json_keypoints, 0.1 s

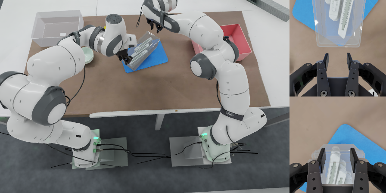R 681 -63 112, -1 0 -100, -66 -75 1, 45. L 443 142 117, 3 1 -100, -65 -76 -2, 45. Camera -156 20 1026, 37 0 -93, -4 -100 -2
{"right": {"points": [681.1, -62.5, 232.4, 701.9, -38.4, 112.2, 659.1, -87.3, 112.6]}, "left": {"points": [439.3, 141.7, 236.7, 421.7, 117.9, 116.0, 463.9, 167.0, 117.5]}}

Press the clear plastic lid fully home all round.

{"right": {"points": [654.4, -42.2, 233.3, 674.5, -18.1, 113.0, 632.4, -67.0, 113.5]}, "left": {"points": [467.7, 116.7, 234.7, 446.7, 93.0, 114.5, 489.2, 142.1, 114.9]}}
